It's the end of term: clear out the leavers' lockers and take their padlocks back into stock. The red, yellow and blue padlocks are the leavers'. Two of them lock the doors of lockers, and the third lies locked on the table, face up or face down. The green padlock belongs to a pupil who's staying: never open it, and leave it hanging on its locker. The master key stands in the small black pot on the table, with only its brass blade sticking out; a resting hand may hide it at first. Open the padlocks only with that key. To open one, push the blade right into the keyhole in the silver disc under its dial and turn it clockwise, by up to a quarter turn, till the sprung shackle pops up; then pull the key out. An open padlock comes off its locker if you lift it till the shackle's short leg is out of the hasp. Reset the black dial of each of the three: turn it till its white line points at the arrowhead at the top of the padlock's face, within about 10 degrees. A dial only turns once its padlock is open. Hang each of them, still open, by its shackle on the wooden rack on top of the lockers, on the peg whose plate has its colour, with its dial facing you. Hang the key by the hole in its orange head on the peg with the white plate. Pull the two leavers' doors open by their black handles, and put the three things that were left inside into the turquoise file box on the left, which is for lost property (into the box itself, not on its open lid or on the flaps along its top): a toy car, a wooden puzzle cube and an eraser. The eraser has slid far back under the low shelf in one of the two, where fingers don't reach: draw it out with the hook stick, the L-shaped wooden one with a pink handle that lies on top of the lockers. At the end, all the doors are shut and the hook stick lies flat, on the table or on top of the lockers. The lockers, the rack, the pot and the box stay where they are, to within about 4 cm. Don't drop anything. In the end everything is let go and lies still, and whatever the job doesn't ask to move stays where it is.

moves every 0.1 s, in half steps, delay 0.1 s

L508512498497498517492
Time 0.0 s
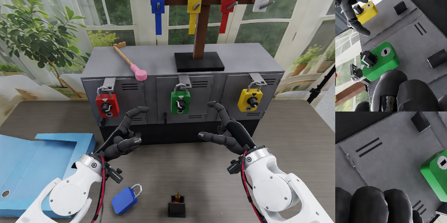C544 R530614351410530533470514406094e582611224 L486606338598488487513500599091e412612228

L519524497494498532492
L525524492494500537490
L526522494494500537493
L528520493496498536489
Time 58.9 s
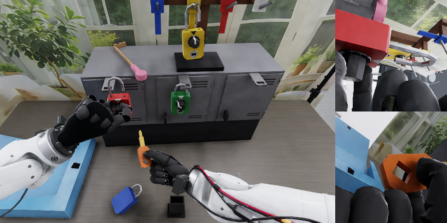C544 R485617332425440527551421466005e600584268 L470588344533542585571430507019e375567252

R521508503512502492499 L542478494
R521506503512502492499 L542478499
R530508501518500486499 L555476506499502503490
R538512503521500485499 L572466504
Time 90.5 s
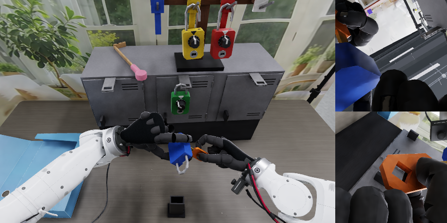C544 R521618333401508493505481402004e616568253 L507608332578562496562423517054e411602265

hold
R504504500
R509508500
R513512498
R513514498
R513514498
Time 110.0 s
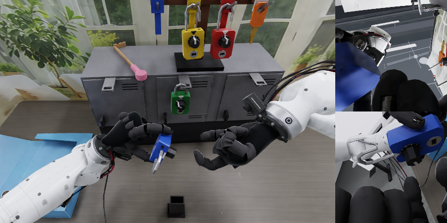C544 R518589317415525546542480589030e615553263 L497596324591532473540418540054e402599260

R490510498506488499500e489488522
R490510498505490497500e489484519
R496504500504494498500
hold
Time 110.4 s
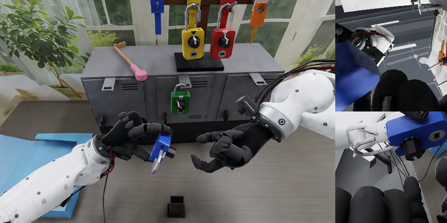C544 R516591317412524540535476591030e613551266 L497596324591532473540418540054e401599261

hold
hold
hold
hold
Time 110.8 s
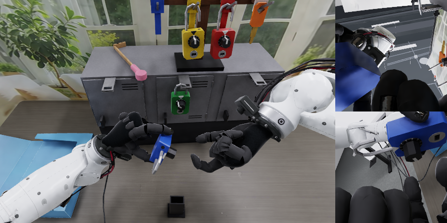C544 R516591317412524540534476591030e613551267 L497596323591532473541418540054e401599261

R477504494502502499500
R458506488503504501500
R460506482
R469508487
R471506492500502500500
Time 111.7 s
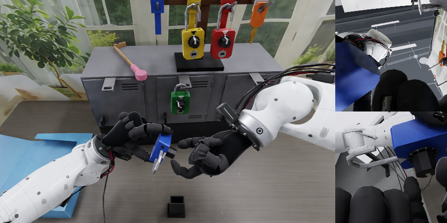C544 R505593314412523543537474589030e611553270 L497596323591532473541418540054e401599261

R488504504
R487506505
R488506506
R489504505
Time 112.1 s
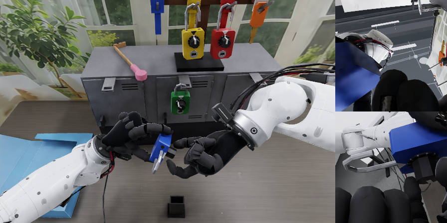C544 R503594314412523542537474589030e610553271 L497596323591532473541418540054e401599261

R495502503502502499485
R498502501502502499485
R500502500500500500495
hold
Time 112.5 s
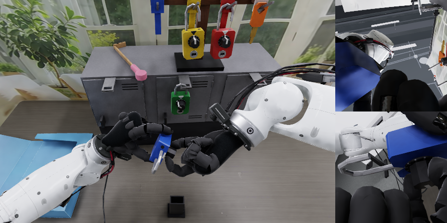C544 R502594315413523543537474589020e610553272 L497596323591532473541418540054e401599261

hold
hold
R502500499500500500483
R502500499500500500483
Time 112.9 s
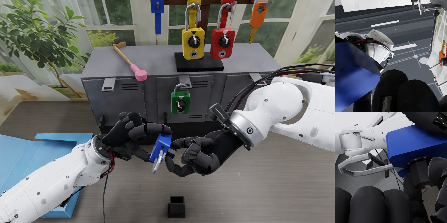C544 R502594315413523543537474589020e609553272 L497596323591532473541418540054e401599261

R500500500500500500484
hold
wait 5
L500500500499500498525
L500500500499500498525
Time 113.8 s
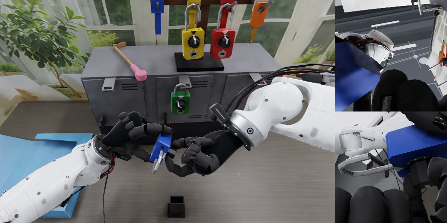C544 R502594315413523543537474589020e610553272 L497596323591532473541418540055e401599261

L500500500500500500516
hold
hold
hold
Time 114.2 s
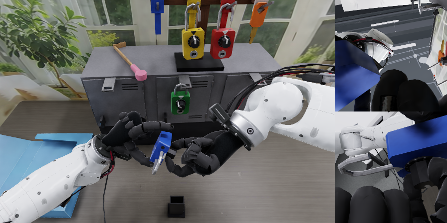C544 R502594315413523543537474589020e610553272 L497596324591531473540418541074e401598261

hold
L482496505
L467490510
L464486514
L479492508
L483494506
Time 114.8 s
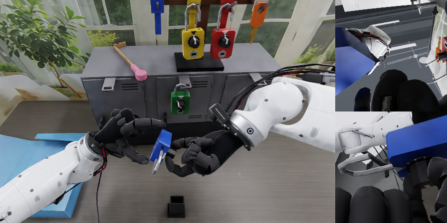C544 R502594315413523543537474589020e610553272 L492594325591532473541418540074e399597260

L481492507
L480492510
L484494508
L485494505
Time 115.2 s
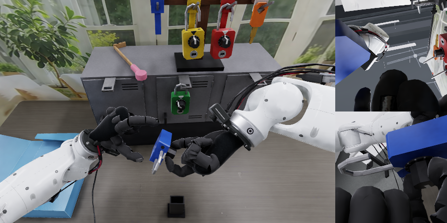C544 R502594315413523543537474589020e610553272 L488593326591532473541418540074e397596261

L485492505e488486506
L485492505e488484508
L491498505
L496500502
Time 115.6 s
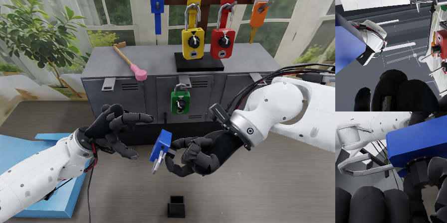C544 R502594315413523543537474589020e610553272 L486592327591532473540418540074e395593261

hold
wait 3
R499486516490510507490 L487508509512496510496
R497470533478520514490 L472518519523492520500
R498466541475526517490 L462520526526490525494
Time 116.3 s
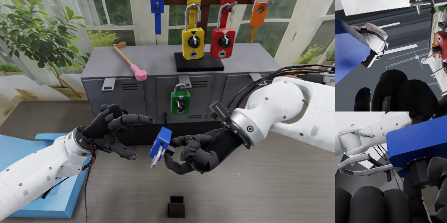C544 R501592317414522546542480589020e610553272 L484594327590537476544418536073e394592261

R497466542475526517490 L463520528526490525495
R498468539475524517490 L462520526527490522493
R498466541475524517490 L463520525527490522495
R498466539475524517490 L463520525528488524494
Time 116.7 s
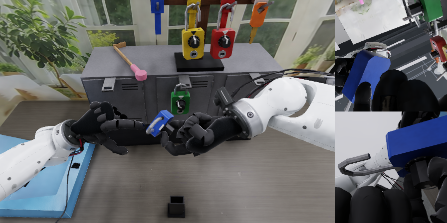C544 R500584326421521557559503581020e610554271 L477599332582556491556421524062e391588262

R498466539475524517490 L463518525528488524500
R498466539475524517490 L463518523528490524493
R498466539475524517490 L464516523528492524495
R497464538476524519490 L465518524526490525494
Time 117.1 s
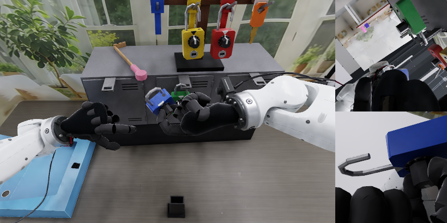C544 R499577334429524567571525566020e610555271 L469603337571570509569428513052e387583262

R496464536478524518490 L465518524527490522495
R496466536475524517490 L464518523527492522493
R496464536475522517490 L464518523528492524495
R494464537477522516490 L465518524528490524494
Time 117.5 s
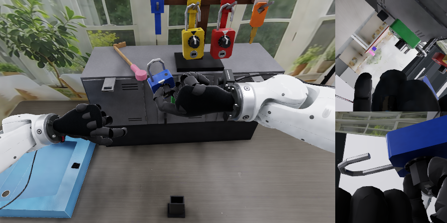C544 R499570343439528574577545546020e610555271 L462608341557577528579440505042e384580260

R493464535476522519490 L466518522526490525500
R492462533476522519490 L466518522526490525494
R492464533475522517490 L466518522527490522495
R490462534478522518490 L467522519527492522500
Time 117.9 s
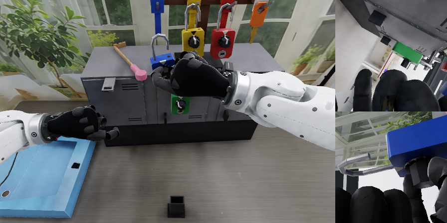C544 R498563352449535579576561521020e609556272 L455612346540579547589454501032e381576258

R490460534478522518490 L467524519526492525500
R492474515488512511490 L467522519526490525500
R493488499 L466522517525490523500
R496498497 L466524517525492523500
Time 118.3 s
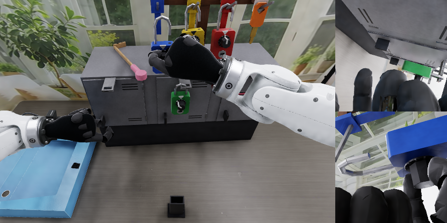C544 R497557357456541580572570504020e608556273 L448616351522573565596471500031e379574255

R499498498 L468526516525492523500
L471524514523492522500
L477522512518494518500
L482516509516496514500
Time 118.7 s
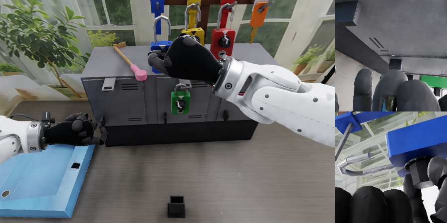C544 R497557357456541580572570504020e608556274 L441621355507562578599487502031e377572253

L488512504508498507500
L492510502505498506500
L489510505506496508500
L488510504509496509500
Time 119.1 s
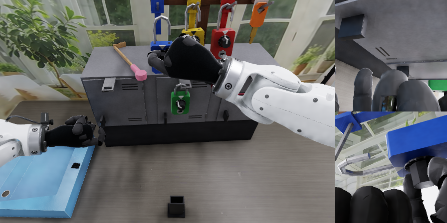C544 R497557357455540580571570504020e608556273 L438623357501557582600493504031e377572252

L490510503509498509500
L490512503506498508500
L491510505508498507500
L495508503505498504500
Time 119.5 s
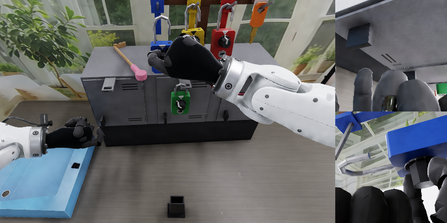C544 R497557357455540580571570504020e608556273 L436624358496551586600499506031e377571251

L499506498
hold
hold
hold
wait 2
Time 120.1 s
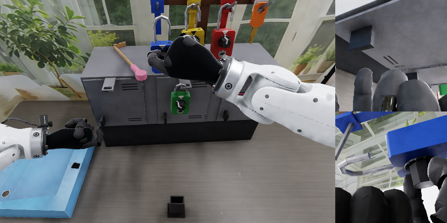C544 R497557357455540580571570504020e608556274 L436625358494550586600500507031e377571251

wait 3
R496478505
R493456508500504500490
R490442512
R488444506500504500490
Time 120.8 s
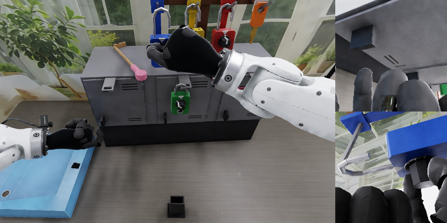C544 R496552358457541580571570503020e607554275 L436625358494550586600500507031e377571251

R492470524
R494494537
R499518543
R498524537
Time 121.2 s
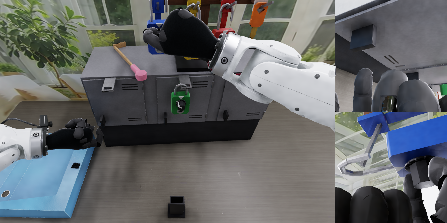C544 R495547363458540581571570502020e605553278 L436625358494550586600500507031e377571251

R499522525
R499518521
R498516519
R497516517
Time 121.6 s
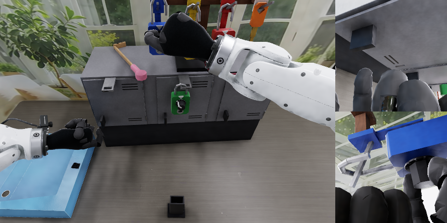C544 R495550368458540581571570502020e603554280 L436625358494550586600500507031e377571251

R498514514
R499510507
R500512504
R497514504
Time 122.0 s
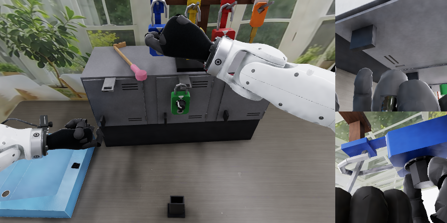C544 R495552370458540581571570502020e601555281 L436625358494550586600500507031e377571251

R498518505
R497516504
R499510503
R498504501
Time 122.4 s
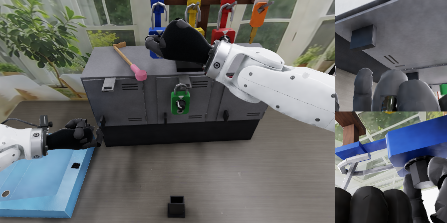C544 R495554371458540581571570502020e601556282 L436625358494550586600500507031e377571251

R500504500
R500504500
R500504500
R500504500
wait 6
R498502501500500500518
R498502501500500500518
R499502498500500500512
R500496500
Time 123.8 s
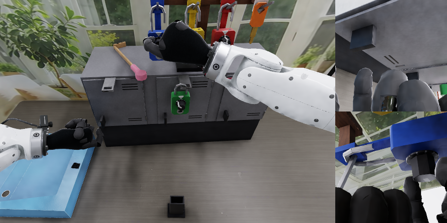C544 R495555371458541581572570502030e601556282 L436625358494550586600500506031e377571251

R500494500
R501494502
R501496502
R502498499509510500500
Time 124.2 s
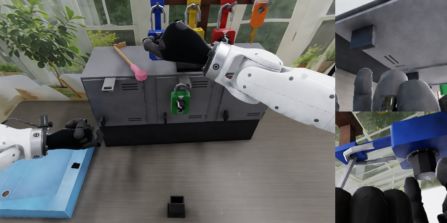C544 R495555371458541581572570502031e601556282 L436625358494550586600500506031e377571251

R501500497518520500500
R496508488520522499500
R496512488518522500500
R495510489518522500500
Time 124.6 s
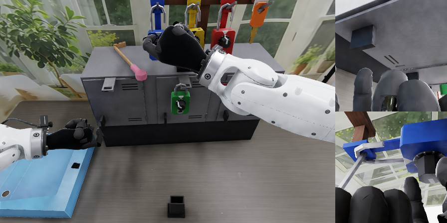C544 R495554371471529591572570500031e601557281 L436625358494550586600500506031e377571251

R493510490518522500500
R492510488518522500500
R495510489518522500500
R494510492513506464500
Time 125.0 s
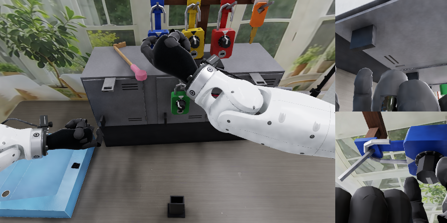C544 R496555370489515598572570498031e600558282 L436625358494550586600500506031e377571251

R493510495507492429500
R505486502510490419500
R503484501510490419500
R503486501510490419500
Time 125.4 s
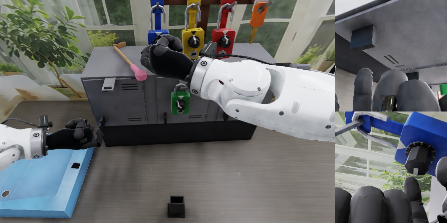C544 R494557369491514599596527505031e601548282 L436625358494550586600500506031e377571251

R503486501510490419500
R501486502508488419500
R499486503508488419500
R500488504510490419500
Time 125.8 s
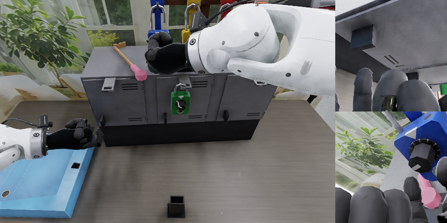C544 R495557369491514599593467513031e596532284 L436625358494550586600500506031e377571251

R497490504510490419500
R499490503507496452500
R499490503504500487500
R504502503
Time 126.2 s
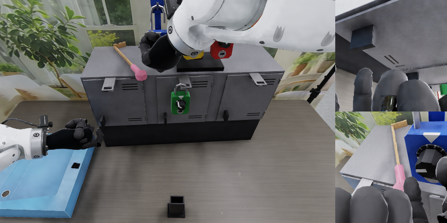C544 R494555369491512599570430515031e586517286 L436625358494550586600500506031e377571251

R503504501
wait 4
R499500507500504500500
R499500512500510500500
R498502510500510500500
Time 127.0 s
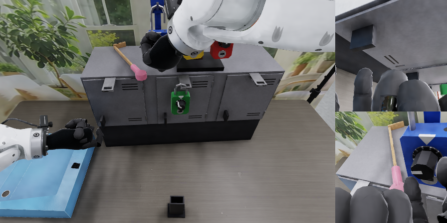C544 R495556370494512599570430513031e585516286 L436625358494550586600500506031e377571251

R496500509500508500500
R495500512499510503500
R494500510499508503500
R497500504500502500467
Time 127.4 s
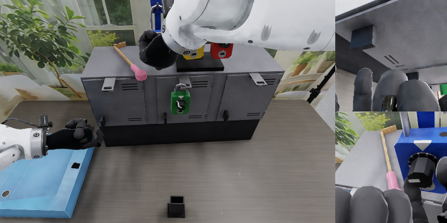C544 R495556373500512599571430508031e583517288 L436625358494550586600500506031e377571251

R498498501500500500467
R497498499500500500484
R497498499500500500484
R500498500500500500484
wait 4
R500498500499502516490
R500500500499504534490
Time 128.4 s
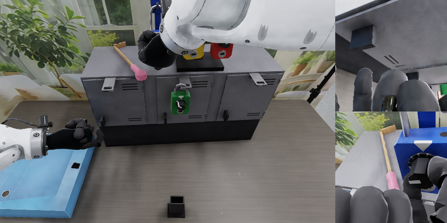C544 R494556373501512599573432508020e583518288 L436625358494550586600500506031e377571251

R502506499498502539490
R502506499496502540490
R500504500496502540490
R500506500498502539490
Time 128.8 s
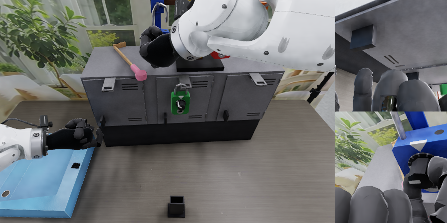C544 R494555373499513599589454507020e590527287 L436625358494550586600500506031e377571251

R502506499498504539490
R502506499497504538490
R502506499497502538490
R502506499498502539490
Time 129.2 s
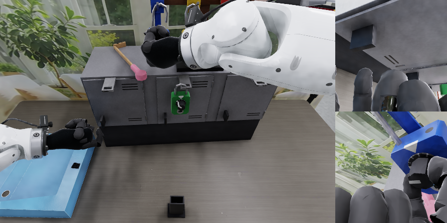C544 R494555373497514599598481505020e596536286 L436625358494550586600500506031e377571251

R502506499496504540490
R502506499496504540490
R502506499498502539490
R502506499497502538490
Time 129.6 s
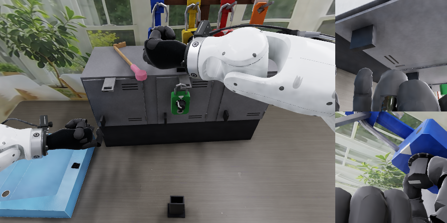C544 R494555373495514599599511503020e599545284 L436625358494550586600500506031e377571251

R502506499495504538490
R502506499496504540490
R501508497498502539490
R499508498497502538490
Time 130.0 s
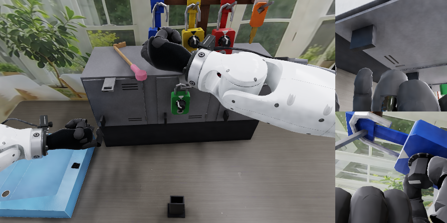C544 R494555373493514599592539501020e599553283 L436625358494550586600500506031e377571251

R500508500495504538490
R497506499496504540490
R497506499498502539490
R497508499497502538490
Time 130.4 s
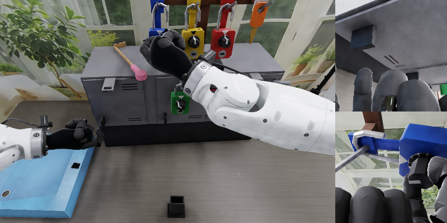C544 R494555373491513599578563498020e598561283 L436625358494550586600500506031e377571251

R500508500495502538490
R497506499496502540490
R497506499498502539490
R497506499498502539490
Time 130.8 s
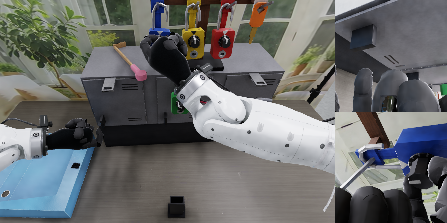C544 R494555373489512599556583496020e594569284 L436625358494550586600500506031e377571251

R498508501496502522490
R497508499496500506490
R500506500
R499506498
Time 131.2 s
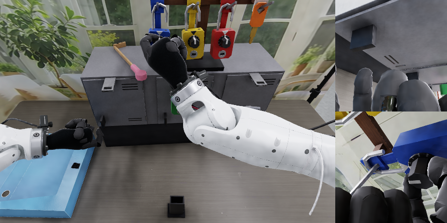C544 R494555373488511599545589495020e590573285 L436625358494550586600500506031e377572251

R499506498
R499506498
R499506498
R499506498
R499506498
R499506498
R498506501
R498506501
R498506501
R500504500499500498518 L515504521
R500504500499500498518 L531510543
R503514471499500498513 L532508546
R509510444 L523508540
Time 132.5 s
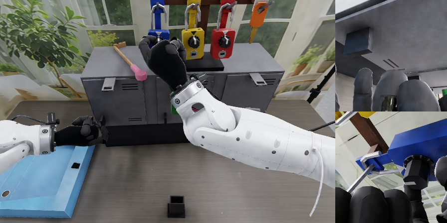C544 R494557372488513599545589494030e591573284 L439626363495550586600500506031e380575255

R506512441 L515508530
R523522461499496489500e537506463 L507508523
R542534476497494481500e551496454 L501510520
R557540484496496479500 L499512521
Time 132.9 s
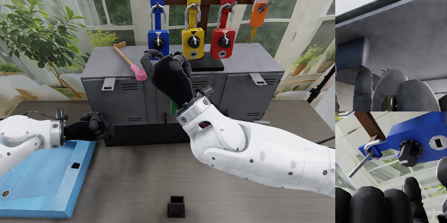C544 R497563362487514598550586494031e597574278 L442628369494550586600500507031e383579260

R537522488500496487500 L501508515
R538524490499496485500 L499502507500500500484
R546534488497494481500 L501500502502502499484
R557540489497494477500
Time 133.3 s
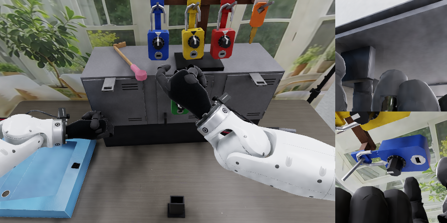C544 R506571360485519597561579494031e605571271 L442630371495550586600500506017e385580262

R537524493499496485500
R537524497499496485500 L501500502500500500487
R544534493499492480500 L501500502500500500487
R557544498497496477500
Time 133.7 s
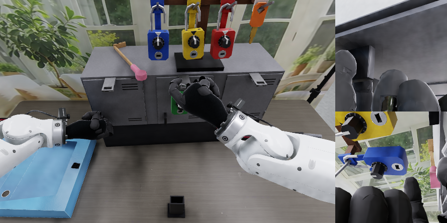C544 R514579357483523596571570496031e611567264 L442630371495550586600500506008e385580262

R538526501499498485500
R537526502499496485496 L503498485500490500500
R544536502499494480500 L510498470500482500496
R555546506497494477500 L514500457500480500496
